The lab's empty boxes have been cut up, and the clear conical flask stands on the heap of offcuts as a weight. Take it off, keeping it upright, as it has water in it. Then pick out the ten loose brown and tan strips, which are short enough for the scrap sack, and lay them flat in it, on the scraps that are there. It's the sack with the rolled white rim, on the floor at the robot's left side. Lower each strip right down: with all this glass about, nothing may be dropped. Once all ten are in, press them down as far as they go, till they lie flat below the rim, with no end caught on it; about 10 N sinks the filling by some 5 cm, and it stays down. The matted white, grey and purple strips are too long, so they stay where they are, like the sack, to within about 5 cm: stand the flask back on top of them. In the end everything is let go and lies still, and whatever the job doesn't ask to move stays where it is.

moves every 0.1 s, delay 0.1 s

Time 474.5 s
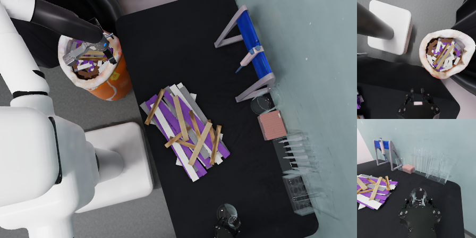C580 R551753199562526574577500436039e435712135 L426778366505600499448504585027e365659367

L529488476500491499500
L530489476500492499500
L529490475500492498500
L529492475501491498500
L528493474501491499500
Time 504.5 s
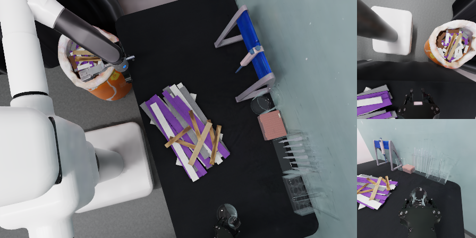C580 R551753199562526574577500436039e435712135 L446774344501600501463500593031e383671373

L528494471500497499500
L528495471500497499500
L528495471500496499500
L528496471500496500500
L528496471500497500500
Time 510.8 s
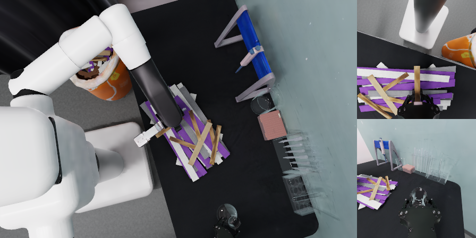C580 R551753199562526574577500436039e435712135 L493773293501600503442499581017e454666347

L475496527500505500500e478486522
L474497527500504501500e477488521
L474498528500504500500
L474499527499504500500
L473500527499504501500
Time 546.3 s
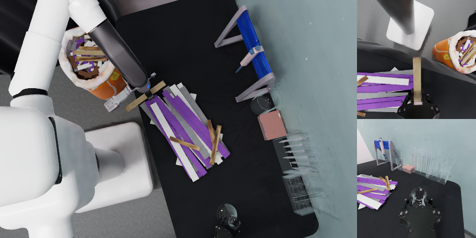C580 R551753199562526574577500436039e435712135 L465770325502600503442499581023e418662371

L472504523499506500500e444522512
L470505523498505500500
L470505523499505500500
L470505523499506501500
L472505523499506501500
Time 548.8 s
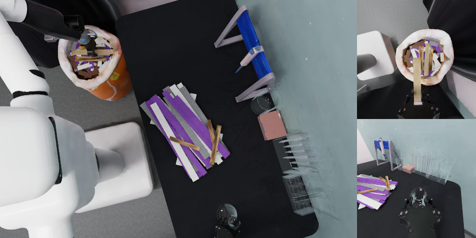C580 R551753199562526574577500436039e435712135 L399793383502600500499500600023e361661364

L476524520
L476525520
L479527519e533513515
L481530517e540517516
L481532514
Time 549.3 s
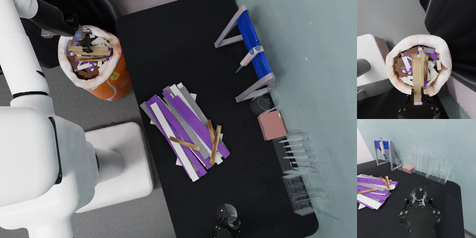C580 R551753199562526574577500436039e435712135 L389806393502600500500500600023e372666370

L483534511
L488533508
L492530505
L493524504
L495519502e506521497
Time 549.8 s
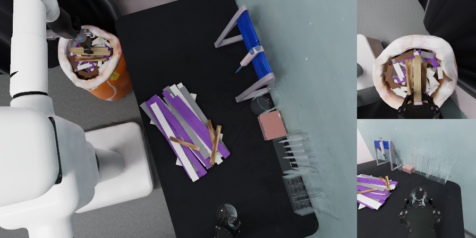C580 R551753199562526574577500436039e435712135 L385821397501600501500499600023e388679374

L496516501e500517497
L496513500
L497511499
L500509500
L500508500
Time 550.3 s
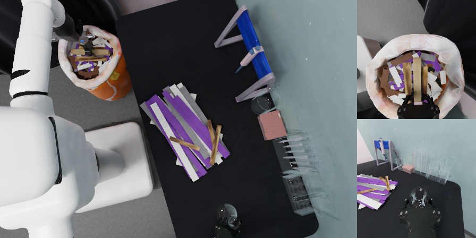C580 R551753199562526574577500436039e435712135 L384828398500600501501499600023e391687373

L500508500
L500508500
L500506499
L500503499
hold
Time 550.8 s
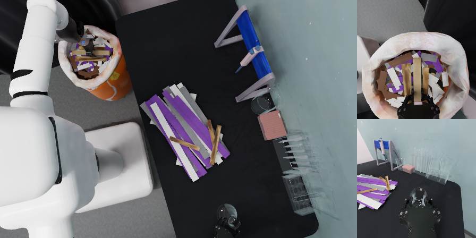C580 R551753199562526574577500436039e435712135 L384831398500600500501500600023e392691372

hold
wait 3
L500500500500500500514
L500500500500500500507
hold
hold
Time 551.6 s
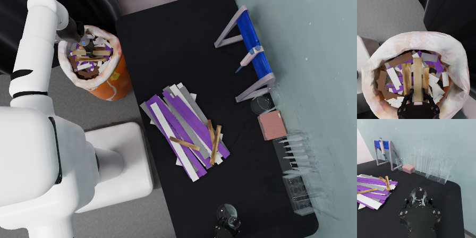C580 R551753199562526574577500436039e435712135 L384831398500600501501499600032e392690372

hold
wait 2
L503476499
L506452498
L517440497
L527443491501498498500
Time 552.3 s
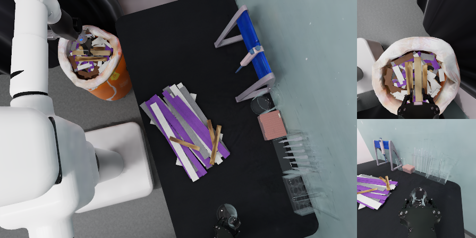C580 R551753199562526574577500436039e435712135 L384819397498600500503500600031e386679373

L539450482500500497500
L542453478500502497500
L544459472500503497500
L544463469500503498500
L538472471500503498500
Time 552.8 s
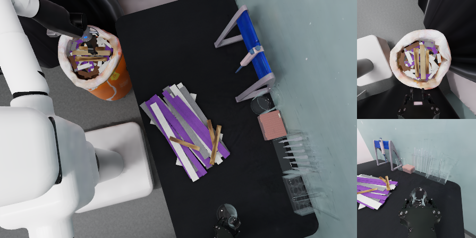C580 R551753199562526574577500436039e435712135 L400797386498600500504500600031e370661369

L533479475500503498500
L527483477500503499500e501495500
L528485476e504497501
L525486475500503500500
L525487474500503500500
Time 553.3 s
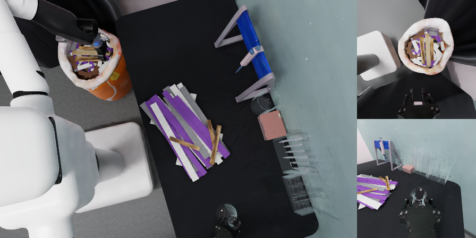C580 R551753199562526574577500436039e435712135 L415787374500600501509499600031e368658368

L528487474500503499500
L528488473500503499500
L528489473499503499500
L528489473499503499500
L528490474500503499500
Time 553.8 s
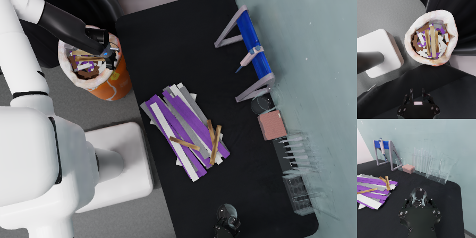C580 R551753199562526574577500436039e435712135 L427781362499600501512499599031e371662370

L528490473500503499500
L528491472500503499500
L529491472500504499500
L528492472500504499500
L528492472500503499500
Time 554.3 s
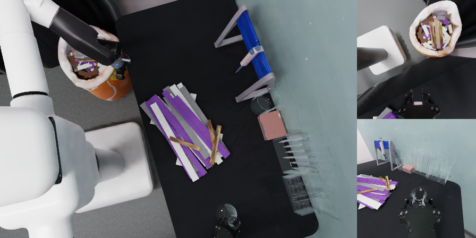C580 R551753199562526574577500436039e435712135 L440777349499600501516499599031e380669373

L527493471500503499500
L528493471500504499500
L527493471499504499500
L528494472499503499500
L527494473500503499500
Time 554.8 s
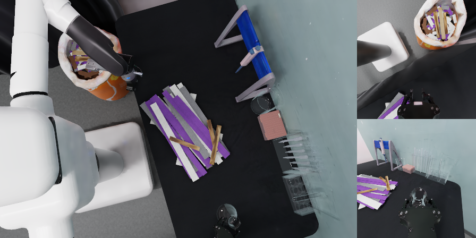C580 R551753199562526574577500436039e435712135 L452774335499600500520500598031e394676374

L528495472500503499500
L528495471500503499500
L527496472500503499500
L526497472500503499500
L526497472501503499500
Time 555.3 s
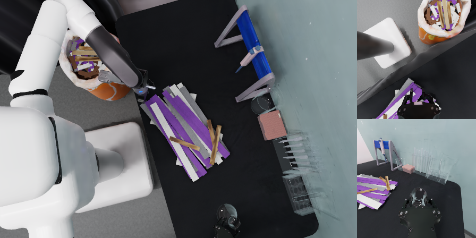C580 R551753199562526574577500436039e435712135 L465772321500600500524500597031e412683372

L526497471501503499500
L526498471500503500500
L526499472e541493483
L526499472500502499500e541488481
L527498474501504499500
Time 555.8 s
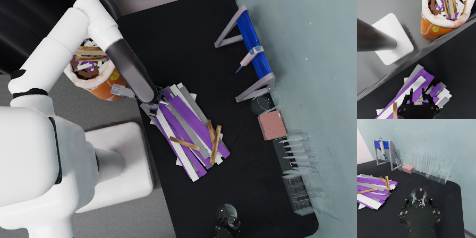C580 R551753199562526574577500436039e435712135 L477771306500600500528500596031e431684365

L526499473501503499500
L526500472501503499500
L525501472e534488473
L525502472500503500500e533485471
L527501475501503499500
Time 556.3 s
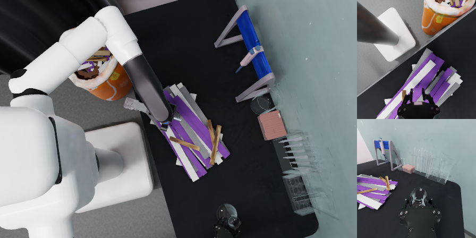C580 R551753199562526574577500436039e435712135 L489772292500600500532500595031e447682353

L526503474
L525505473501502500500
L522505474e522496468
L514503482e515492478
L513503489
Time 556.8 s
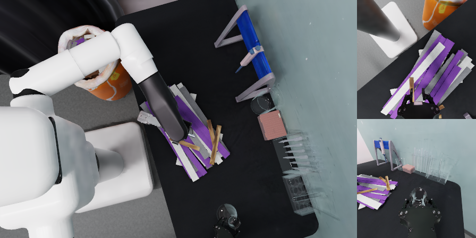C580 R551753199562526574577500436039e435712135 L500774279500600500535500594031e459681339

L514504490
L512505488
L509505490
L507504492
L506503494
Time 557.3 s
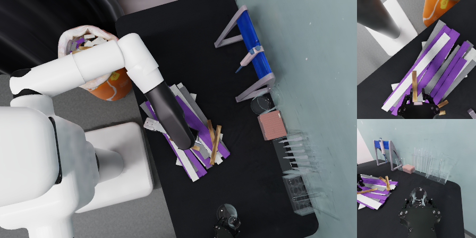C580 R551753199562526574577500436039e435712135 L506776274500600501535499594031e463681332

L505502495e504495491
L505502495e504494491
L507501497
L506501497
L503501498
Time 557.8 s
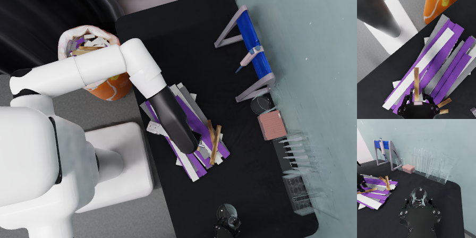C580 R551753199562526574577500436039e435712135 L509777271500600501535499594031e465680328

hold
hold
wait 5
L500504500
L500508499500501500500
L499510499
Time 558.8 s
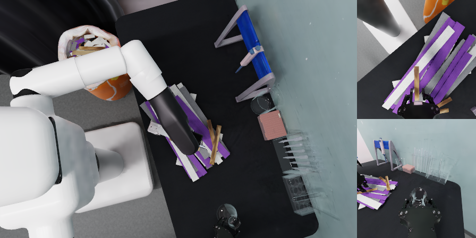C580 R551753199562526574577500436039e435712135 L509778271501600501535499594031e465681327

L499511499
L499510499
L499508500
L500507500
L500506500500500500495
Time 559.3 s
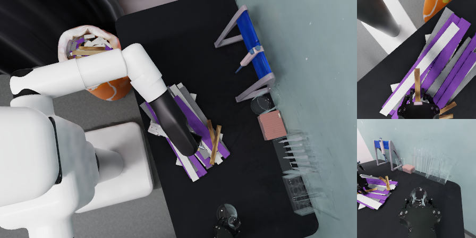C580 R551753199562526574577500436039e435712135 L509782271500600501536499593031e465684325

L500505499500500500495
L500504500500500500495
L500503502500500500495
L500503503500500500495
L500503503501499500495
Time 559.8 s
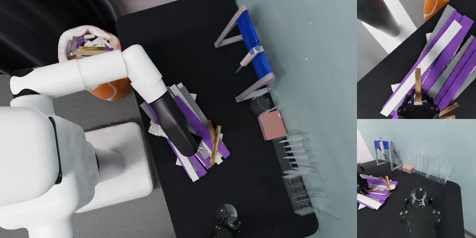C580 R551753199562526574577500436039e435712135 L509783270500600500537500593022e465685325

L500503504501499500495
L500502504501499500495
L500502504501500500495
L500502504501500500495
L500502504501499500495
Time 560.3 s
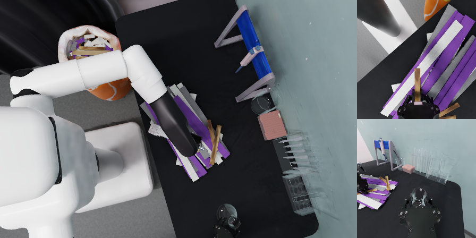C580 R551753199562526574577500436039e435712135 L509783269500600500537500593017e465685325

L500502504501499500508
L500502504
L500502504
L500502504
L500502504
L500500500500500500500
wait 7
L489484513
L479467524
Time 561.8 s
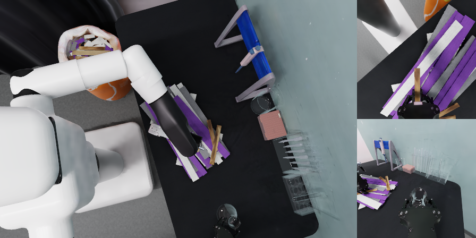C580 R551753199562526574577500436039e435712135 L508783270500600500536500593017e464684326

L478470530500498499500
L479482528
L476490528500498500500
L476492528500497500500
L476494528499497500500
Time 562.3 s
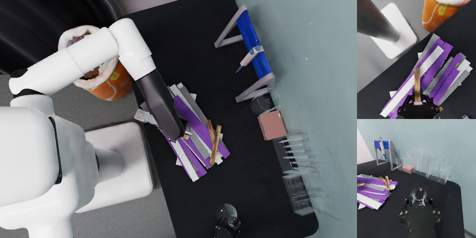C580 R551753199562526574577500436039e435712135 L496773283500600501534500594017e457676343

L475495528499497500500
L476497529
L476498528500498500500
L475498528500497500500
L475499527500497500500
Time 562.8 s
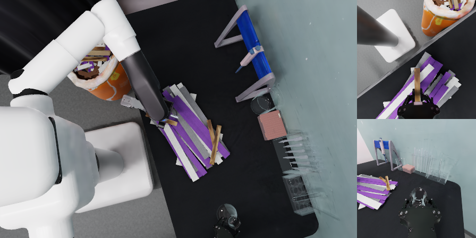C580 R551753199562526574577500436039e435712135 L484772297500600500530500595017e445674357

L475500528500497500500
L476500527499497500500
L475500528499497500500
L475501528500497500500
L474502527
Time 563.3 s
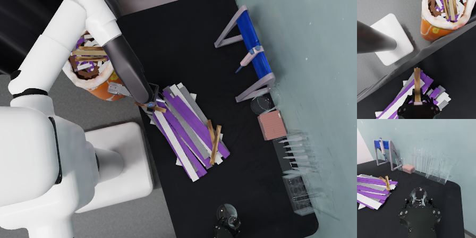C580 R551753199562526574577500436039e435712135 L471772311500600500526500597017e429673367

L474502527500497500500
L473503527499496500500
L473503527499497501500
L473504527500497501500
L474504527500497500500
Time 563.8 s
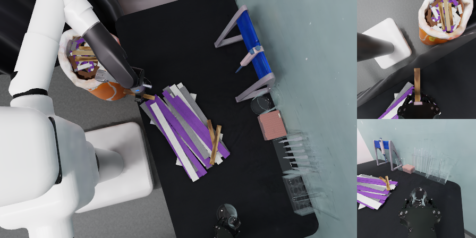C580 R551753199562526574577500436039e435712135 L459774325500600500522500597017e410672374

L473504527499497500500
L473505527499496501500
L473505527500496501500
L474505526500497500500
L474506526499497500500
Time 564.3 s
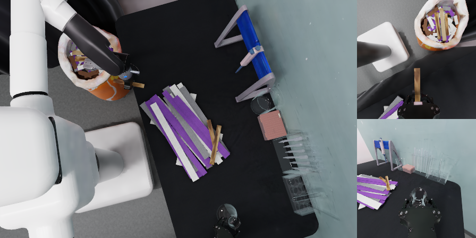C580 R551753199562526574577500436039e435712135 L447776339500600500518500598017e390671374

L473506527499496501500
L473506528500496501500
L474507527500497500500
L474508527500497500500
L474508527500496500500
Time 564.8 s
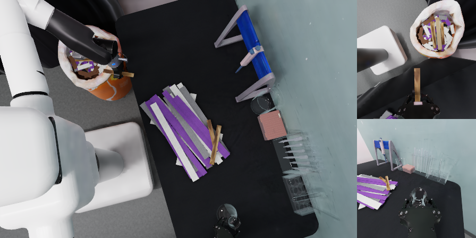C580 R551753199562526574577500436039e435712135 L434780352500600499515501599017e373669371

L474508527500496500500
L474509527500496501500e487487494
L475509527500496501500e492486495
L474510528
L473511528500497500500
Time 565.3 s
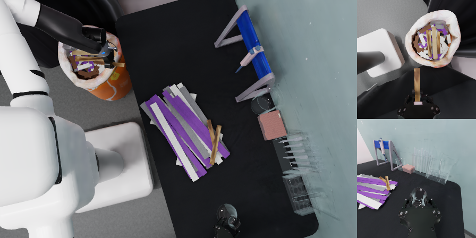C580 R551753199562526574577500436039e435712135 L422784365500600499510501599017e365665367

L475510528500497500500
L474511527500497501500
L475512527500497500500
L475513527500497500500
L474514527500497501500e508496503
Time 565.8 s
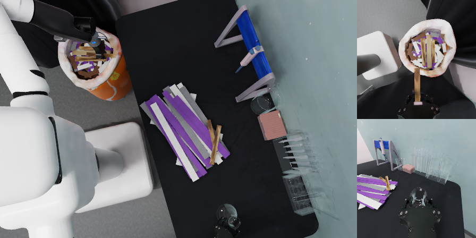C580 R551753199562526574577500436039e435712135 L410790378501600498506502600017e364662366

L476515526500497501500e511498505
L476516525500497501500
L477518524
L477519524
L478519523
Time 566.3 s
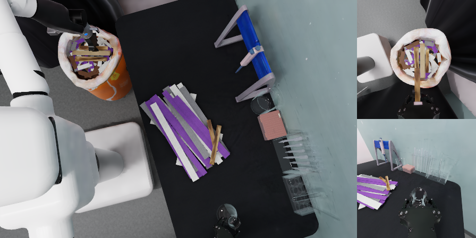C580 R551753199562526574577500436039e435712135 L398798390500600498502502600017e369663368

L479522522
L480525521
L481526520
L482529517
L485532514
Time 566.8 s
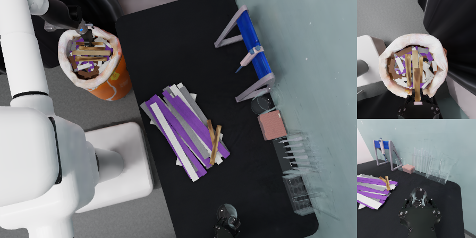C580 R551753199562526574577500436039e435712135 L389810401501600498501502600017e380671373

L486531511
L489520507e510524499
L493517502e502519497
L497517501
L498518499
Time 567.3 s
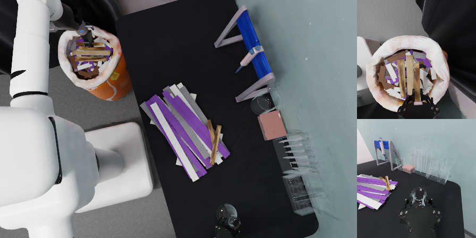C580 R551753199562526574577500436039e435712135 L385821405500600498502502600017e390683373

L500515500
L500511500
L500509500
L501508500
L501508500
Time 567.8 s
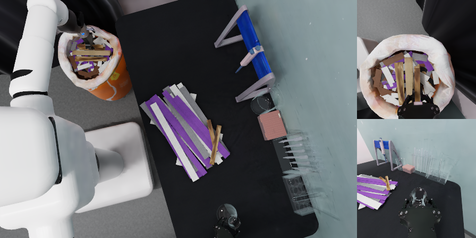C580 R551753199562526574577500436039e435712135 L384827405499600498502502600017e393691372

L502508500
L502508500
L502505500
L502502500
L502500500
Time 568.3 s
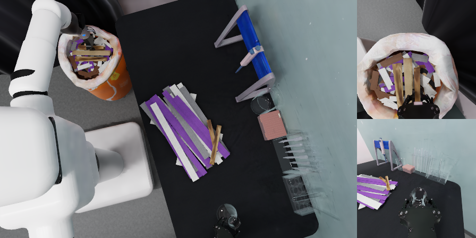C580 R551753199562526574577500436039e435712135 L384830406499600498502502600017e394695370

L503500499
L503500499
L503500500
L502500501
hold
hold
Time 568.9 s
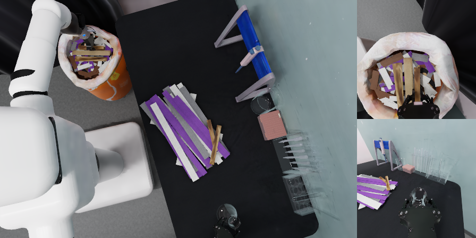C580 R551753199562526574577500436039e435712135 L384830405499600498502502600017e394695370

hold
hold
L500500500500500500514
L500500500500500500508
hold
hold
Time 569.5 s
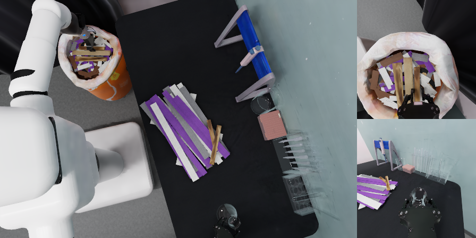C580 R551753199562526574577500436039e435712135 L384830405499600498502502600026e393694371

hold
hold
L504476499
L507452497
L517441494
L527444487501498498500
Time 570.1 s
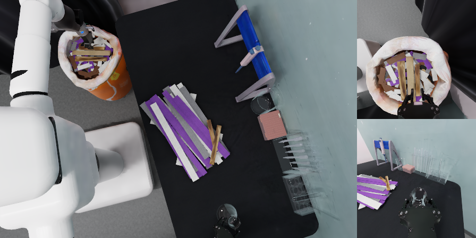C580 R551753199562526574577500436039e435712135 L384819404497600498503502600025e389682373

L540452478500495497504
L544456474500492498500
L544463470499491499500
L543468468499491499500
L536476471499492500500
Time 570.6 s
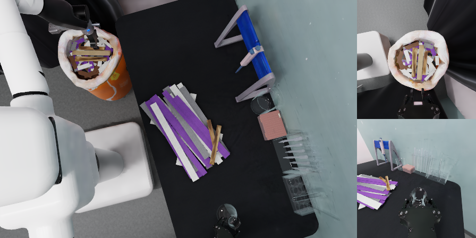C580 R551753199562526574577500436039e435712135 L401797393497600498491502600029e372664370

L532482474499493500500
L528484476499493500500e501497500
L527485475499494500500e503498501
L524487475499494501500
L524489474499494502500
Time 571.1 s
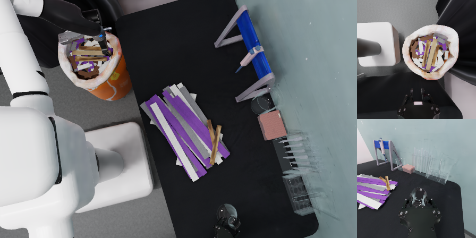C580 R551753199562526574577500436039e435712135 L415788380496600496477503597029e370662369

L528489474499494501500
L528489473498495500500
L527489473499495500500
L527490474499494501500
L528490472498494501500
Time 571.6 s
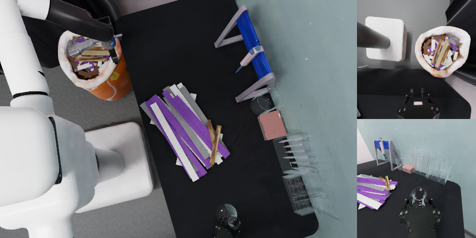C580 R551753199562526574577500436039e435712135 L428783368494600494464504593029e374665371

L528491473499495500500
L528491473499495500500
L527492472499494500500
L528492473499494500500
L527493472498494501500
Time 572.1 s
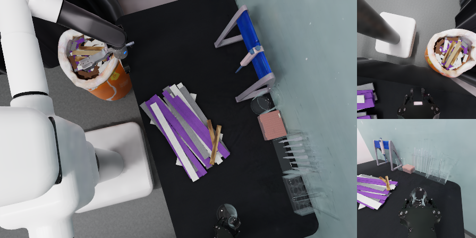C580 R551753199562526574577500436039e435712135 L441779355494599491452505588029e381670373

L528493472499494500500
L527493473499494500500
L526493472498495500500
L527494472499495500500
L527495472499494500500
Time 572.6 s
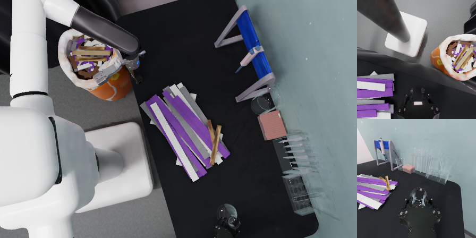C580 R551753199562526574577500436039e435712135 L453776341493599488442506581029e393675375

L527495472499494500500
L527495473499494500500
L527495472498494500500
L526495472498494501500
L526496472499494501500
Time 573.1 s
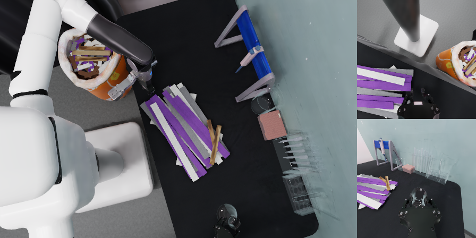C580 R551753199562526574577500436039e435712135 L466773328494599485432507573029e406679374

L527496471499494500500
L526496471499494500500
L526496472499493500500
L526497472498493500500
L526497471498494500500
